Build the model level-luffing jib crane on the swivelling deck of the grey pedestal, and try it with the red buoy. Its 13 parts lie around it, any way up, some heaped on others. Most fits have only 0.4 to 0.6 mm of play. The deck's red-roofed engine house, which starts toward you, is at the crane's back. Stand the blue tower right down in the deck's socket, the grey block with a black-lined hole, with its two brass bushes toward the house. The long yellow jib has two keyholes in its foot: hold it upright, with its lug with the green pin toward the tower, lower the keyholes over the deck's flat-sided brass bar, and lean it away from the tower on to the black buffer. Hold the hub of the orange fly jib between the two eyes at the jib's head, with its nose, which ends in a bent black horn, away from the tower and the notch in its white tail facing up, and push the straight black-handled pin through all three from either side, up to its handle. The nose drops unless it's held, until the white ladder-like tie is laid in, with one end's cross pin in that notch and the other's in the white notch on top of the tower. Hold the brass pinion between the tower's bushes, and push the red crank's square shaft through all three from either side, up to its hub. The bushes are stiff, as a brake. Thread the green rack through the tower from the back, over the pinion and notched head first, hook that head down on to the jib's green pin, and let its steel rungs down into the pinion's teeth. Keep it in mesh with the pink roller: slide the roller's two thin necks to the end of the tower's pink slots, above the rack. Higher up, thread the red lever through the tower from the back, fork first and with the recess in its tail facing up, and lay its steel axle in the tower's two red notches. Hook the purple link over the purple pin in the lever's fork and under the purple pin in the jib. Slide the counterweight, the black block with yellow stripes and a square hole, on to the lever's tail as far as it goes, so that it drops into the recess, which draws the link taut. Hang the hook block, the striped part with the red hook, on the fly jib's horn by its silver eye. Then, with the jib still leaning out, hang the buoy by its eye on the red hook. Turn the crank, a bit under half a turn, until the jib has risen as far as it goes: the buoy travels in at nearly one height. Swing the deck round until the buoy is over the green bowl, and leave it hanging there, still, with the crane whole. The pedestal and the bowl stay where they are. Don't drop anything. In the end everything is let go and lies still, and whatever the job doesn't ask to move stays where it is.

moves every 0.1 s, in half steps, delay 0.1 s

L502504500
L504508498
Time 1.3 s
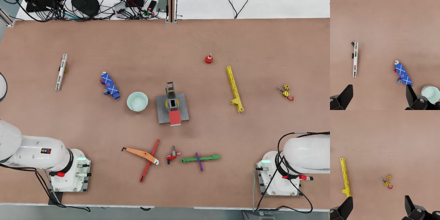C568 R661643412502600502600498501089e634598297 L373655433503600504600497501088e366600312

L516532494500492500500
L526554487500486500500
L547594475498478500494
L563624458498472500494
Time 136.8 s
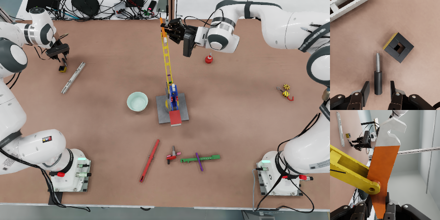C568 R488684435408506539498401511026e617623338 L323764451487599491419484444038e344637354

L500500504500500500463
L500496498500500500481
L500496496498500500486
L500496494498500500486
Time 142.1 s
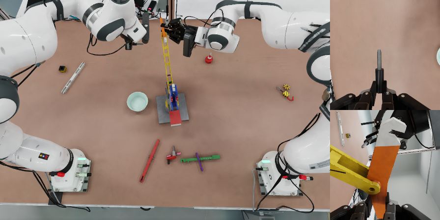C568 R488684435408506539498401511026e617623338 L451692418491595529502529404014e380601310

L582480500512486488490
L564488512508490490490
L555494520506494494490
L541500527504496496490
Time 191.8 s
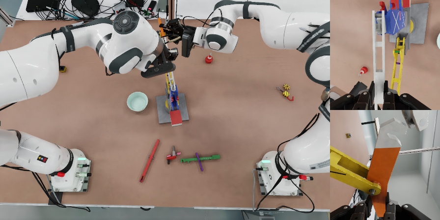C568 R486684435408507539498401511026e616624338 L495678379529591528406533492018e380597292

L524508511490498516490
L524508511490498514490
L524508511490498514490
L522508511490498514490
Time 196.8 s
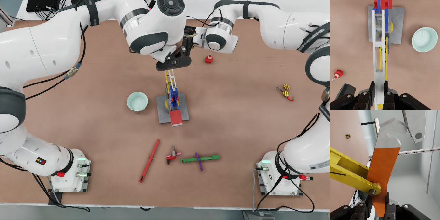C568 R485684434408507539498401511026e616623338 L496677380499597522401503483018e390603309

R504506506 L500492498503508478490
R504506506 L490492494503508476490
R504504506 L480490491503506476490
R502504504 L474490491505506476490
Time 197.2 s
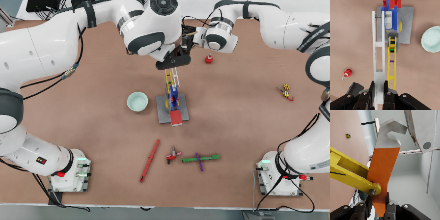C568 R486684434408507539498401511026e616623338 L499677382509597523402512486018e388602307

R502502502 L472490489507506476490
L470490489507506476490
L470490489507504476490
L470490489507504476490
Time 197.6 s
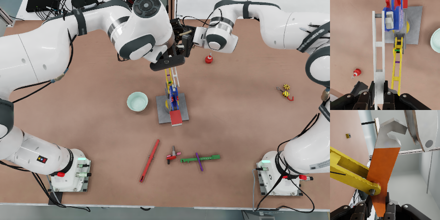C568 R486684434408507539497401511026e616623338 L499676381521595523403523489018e384600302

L468490491509504476490
L468490491509504476490
L466490493509502478490
L466490495507500480490
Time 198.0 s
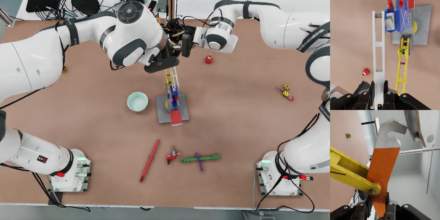C568 R486684434408507539497401511026e616623338 L499676381532592524407535493018e381598296

L468490497508500486490
L470488497508498490490
L474488499506498494490
L476488499504498494490
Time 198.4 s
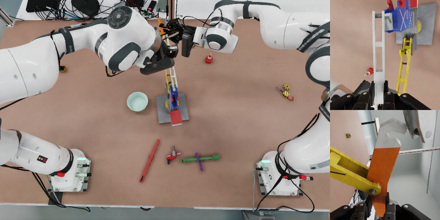C568 R486684434408507539497401511026e616623338 L497676381538589525409540494018e379597292

L478488499504498496490
L478488499504498496490
L480488497504498496490
L486490496
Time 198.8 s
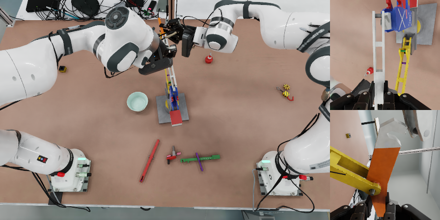C568 R486684434408507539497401511026e616623338 L496676381539589525409542494018e379597291

L492490496
L498494498
L504498500
L506502502
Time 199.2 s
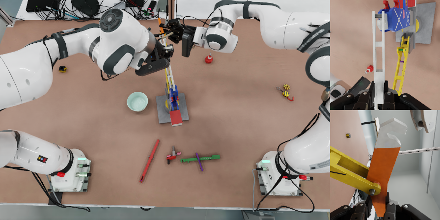C568 R486684435408507539497401511026e616623338 L494675380539588527410543494018e377597287

L508504504
L508504504
L508504504
L508504504
L508504504
L508502504
L506502502
L506500502
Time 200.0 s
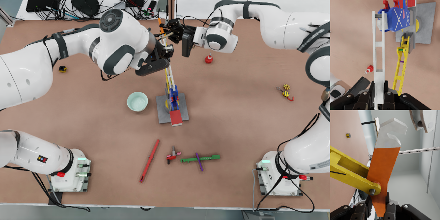C568 R486684435408507539497401512026e616624338 L494675380540588527410543494018e377597287

L506496502
L506496502
L504494500
hold
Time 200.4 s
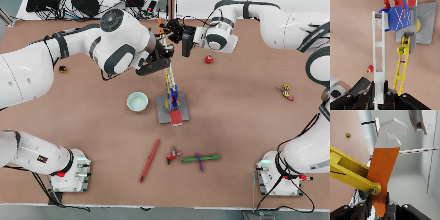C568 R486684435408507539497401512026e616624338 L494675380540588527410543494018e377597288

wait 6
L496504498
L496506498
L494510496500502502490
L494514494500504500490
L494516494
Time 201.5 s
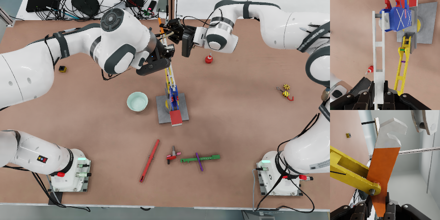C568 R486684435408507539497401511026e616624338 L495675380540588526410543494018e378597288

L492518494
L492518496
L494516498
L498512498
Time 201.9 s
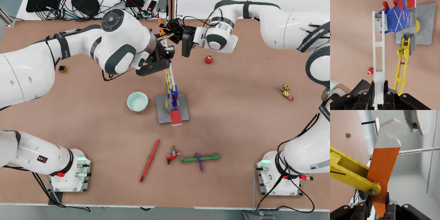C568 R486684435408507539497401511026e616624338 L495677380540588525410542495018e378597289

L500510500
L504508500
L506506502
L510504504
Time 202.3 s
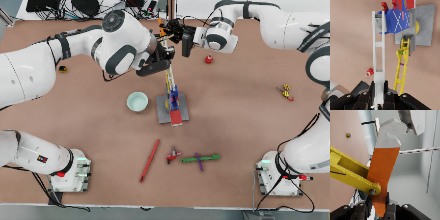C568 R486684435408507539497401511026e616624338 L495678379540588524409542495018e378597289

L510504506
L512502506504500500490
L514500508
L514498510
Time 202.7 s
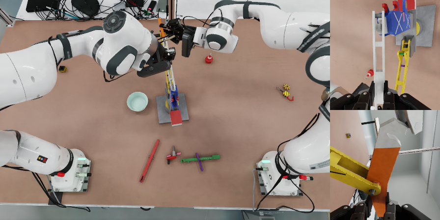C568 R486684435408507539497401511026e616624338 L496678379540588524409542496018e378597290

L516498510
L516498510
L518498509504498502490
L518498509502498504490
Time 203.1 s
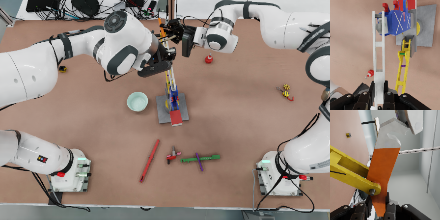C568 R486684435408507539497401512026e616624338 L496679379540589524409542496018e379597291

L518498507502498508490
L516498508500498512490
L516498508500498514490
L516498508500496514490
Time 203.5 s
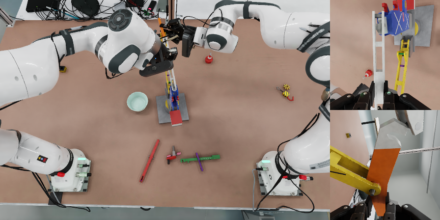C568 R486684435408507539497401512026e616624338 L497679379536590524408538495018e379597292

L516498508500496514490
L516498508500496514490
L514500508500496516490
L514500508500496516490
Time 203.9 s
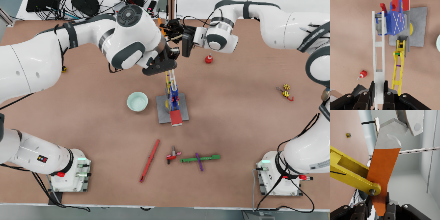C568 R486684435408507539497401511026e616624338 L497679379529593523405531493018e381598295

L514500510500494516490
L514500510502494514490
L514500510502494514490
L514500508502496514490
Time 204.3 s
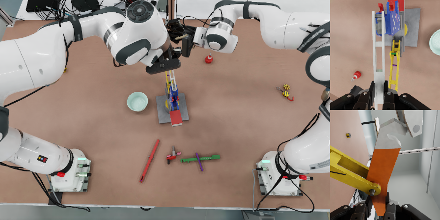C568 R486684435408507539497401511026e616624338 L497679379521595522403523491018e383599299

L512500508502496516490
L512500508502494516490
L514500508502494516490
L514500508502494516490
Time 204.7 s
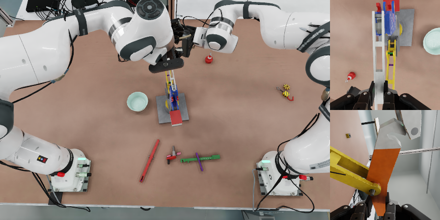C568 R486684434408507539498401511026e616624338 L496679379513597521402515489018e385600303

L514502508502494516490
L514502508502494516490
L512502508502494516490
L512502508502494514490
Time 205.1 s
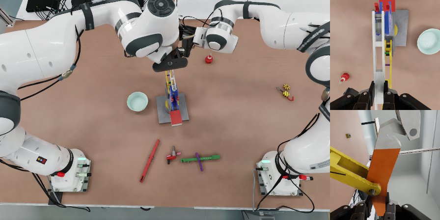C568 R486684434408507539498401511026e616624338 L496679379505598520401508487018e388602307

L510502508502494514490
L508504506504496510490
L506504506506496508490
L502504506506498504490
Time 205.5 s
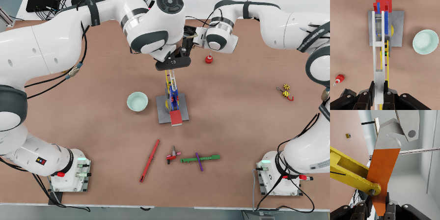C568 R486684434408507539498401511026e616624338 L497679380499598518401502486018e390604310

L500504504506498502490
L500504504506498502490
L500504504506498502490
L500504502506498502490
L500504504506498502490
L500504504506498502490
L500504504506498502490
L500504502506498502490
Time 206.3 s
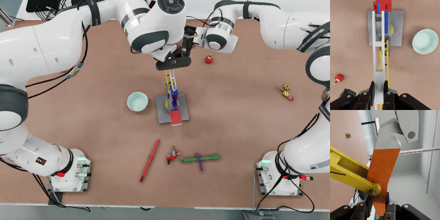C568 R486684434408507539498401511026e616624338 L496679380499598519401502486018e391604311

hold
hold
hold
hold
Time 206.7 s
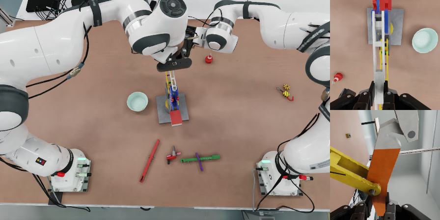C568 R486684434408507539498401511026e616624338 L497679380498598521401501485018e391604311

hold
hold
hold
hold
L498496502
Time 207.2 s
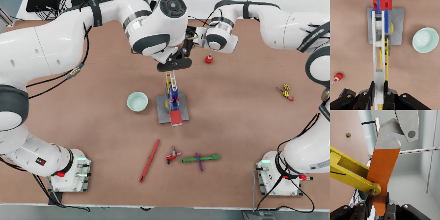C568 R486684435408507539497401511026e616624338 L497680380498598521401501485018e391604311

L498494502
L498494504
L498494506
L496496508
L496498508502500502490
L496500510504500502490
L498502508506500502490
L498504508
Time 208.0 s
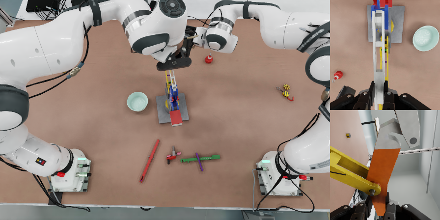C568 R486684435408507539497401511026e616624338 L496679382498597522401501485018e391604311

L498506506506500502490
L498506508
L498506508
L498504506
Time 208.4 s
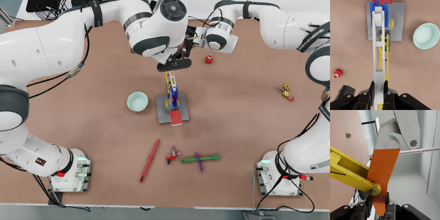C568 R486684435408507539497401511026e616624338 L496680382497597525401501485018e391604311

L498502504504500500490
L498502504
L498502504
L498502502
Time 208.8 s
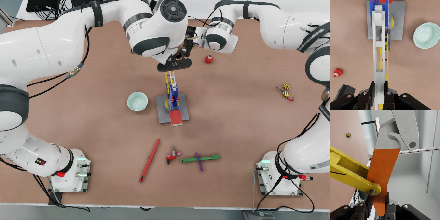C568 R486684435408507539497401511026e616624338 L496680383497597525401501485018e391604311

L498502502
hold
hold
hold
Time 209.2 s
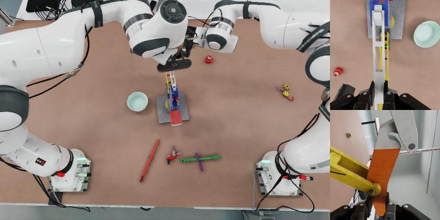C568 R486684435408507539497401511026e616624338 L496681383497596526401501485018e391604310

hold
hold
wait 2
R500498500 L500498500
L500498500498500500514
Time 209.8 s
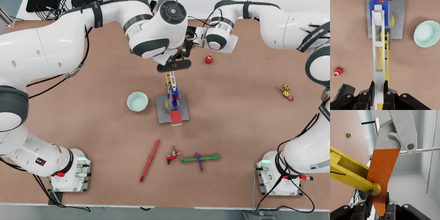C568 R486684435408507539497401511026e616624338 L496681383497596527401501485018e391604310

L500496500498500500510
L500496500498500500510
L500496500
L500496498
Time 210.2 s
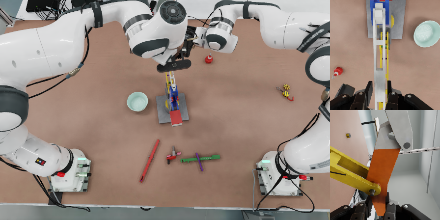C568 R486684435408507539498401512026e616624338 L496681383497596527401501485028e391604310

L502496498
L502496498
L502496498
L502496498
L502496498
L502496498
L502496498
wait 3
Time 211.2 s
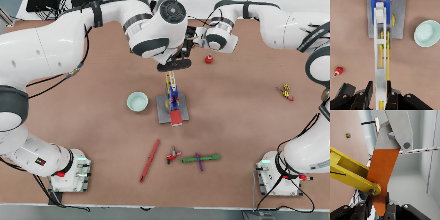C568 R486684435408507539498401511026e616624338 L496680383498596527401502485028e391604310

L498502496
L500502496
hold
hold
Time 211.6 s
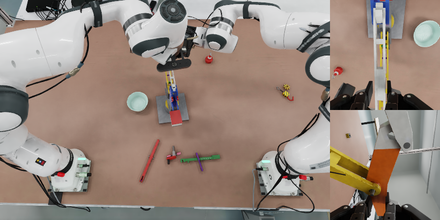C568 R486684435408507539498401511026e616624338 L496680383497596527401501485028e391604310

hold
hold
R502502502494502498490
R502504502490504496490
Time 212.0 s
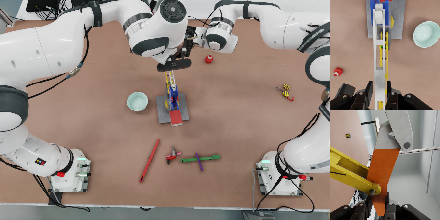C568 R486684435408507539498401512026e616624338 L496680383497596526401501485028e391604310

R502508502484504496490
R500508502482506497490
R498510500480504497490
R498510500480502497490
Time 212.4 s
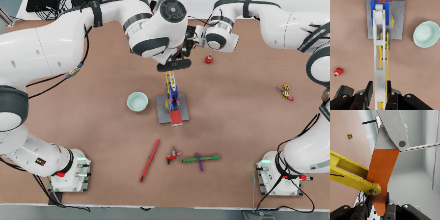C568 R487685434409511541497402519026e616623338 L496680383497597526401501485028e391604310

R496512500480500495490
R496512500482498495490
R496512500484498494490
R496512502484498496490
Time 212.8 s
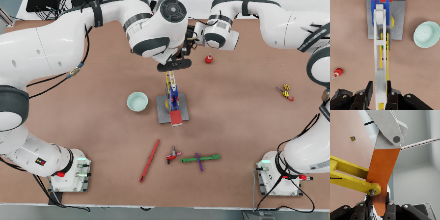C568 R487686434410517540495405529026e615623337 L496680383497597526401501485028e391604310

R496512502486498496490
R496510504488498496490
R494510504492500498490
R494508506
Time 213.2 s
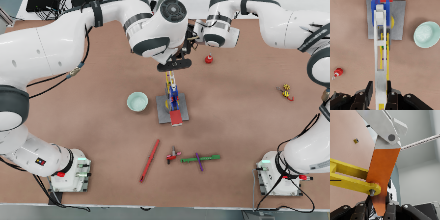C568 R487686434410521539494407536026e615623337 L496680383497597526401501485028e391604310

R494508506
R494508506
R494508506
R494508506
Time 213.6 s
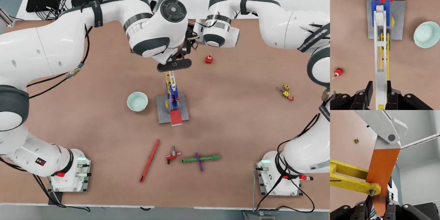C568 R487686434410522539494408538026e615623337 L496680383497597526401501485028e391604310

R494508506
R494508506
R496506506
R496506504
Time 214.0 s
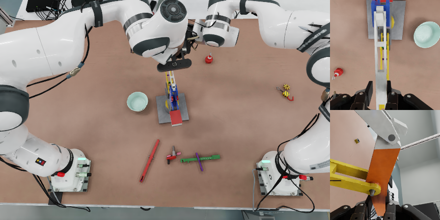C568 R487687434410522539493408538026e615623337 L496680383497597526401501485028e391604310

R498504502
hold
hold
hold
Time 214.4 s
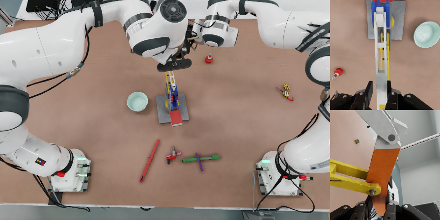C568 R486688434410522538494408538026e615624338 L496680383497597526401501485028e391604310

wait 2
R500498500
hold
R500498500500500500514
R502498500500500500509
R502498500500500500509
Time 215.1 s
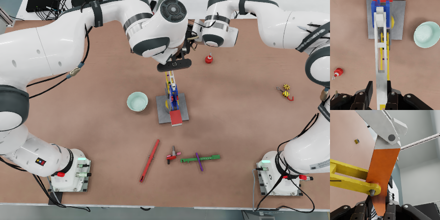C568 R486687434410522538494408538029e615624338 L496680383497597526401501485028e391604310

hold
R502508492
R500510490
R500510490
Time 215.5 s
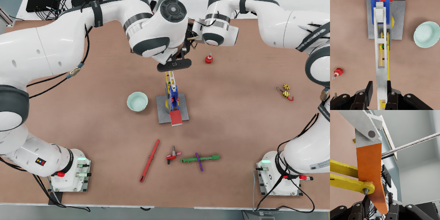C568 R486686435410521539494407537035e615624338 L496680383497597526401501485028e391604311

R500510490
R502508490
R502506490
R502504492
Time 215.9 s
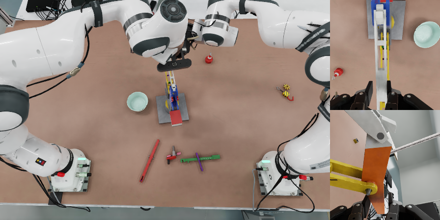C568 R486687435410522539494408538035e615624338 L496680383497597526401501485028e391604311

R502502494
R502502496
R504500498
hold
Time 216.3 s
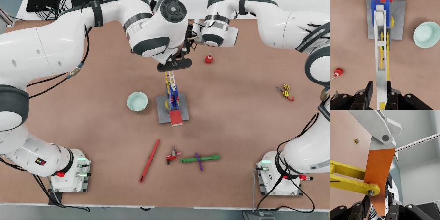C568 R486687434410522538494408538035e615624338 L496680383497597526401501485028e391604311

hold
hold
R500496498
R500496498
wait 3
R502498498 L498498500
R504496498 L498496500
R512494494 L500486496
R520492489 L500476494
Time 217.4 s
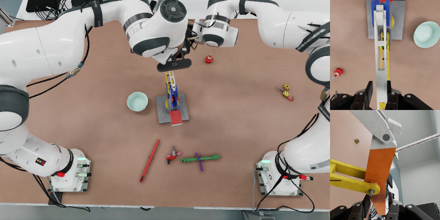C568 R487687434410522538494408538035e615624338 L496680383497597526401501485028e391604310

R538490483 L496458488
R551488476502498498500 L492444484500498500500
R569500476512496490500 L465442473492494500500
R583510476519492481500 L441446462486492498500
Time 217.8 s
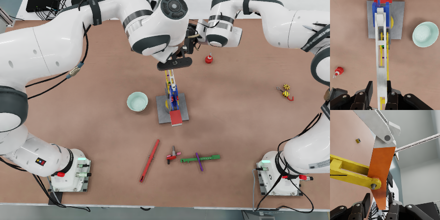C568 R491687433410523538492408537035e618621336 L496676382497597526401501484028e390603309

R597534479535486467500 L402468449472486493500
R608552483549480457500 L370486438464482487500
R624566488558472446500 L354516430453474473500
R636574492562468440500 L348534426449466463500
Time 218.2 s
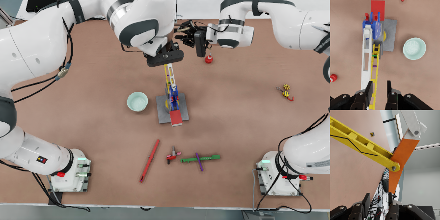C568 R506693431413532537474406521035e622615331 L486671374500600509403502477028e385600302

R648572492562464436500 L364548434451456451500
R654568487562460434500 L384558445454448441500
R661562479560456434507 L407562461460438437500
R669556475558454432507 L417562474462434435500
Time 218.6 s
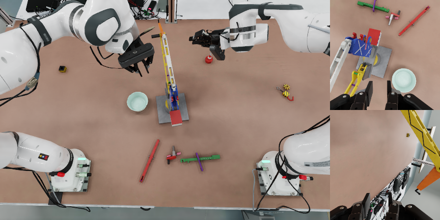C568 R528706431420550534444419486035e626611325 L468677364524595480411513456028e375597287

R675552467554450434509 L424556486468432441500
R679546461550448434500 L428550496472432445500
R679540455546446437505 L438538500479440457500
R679536451542446439500 L446528502485450466500
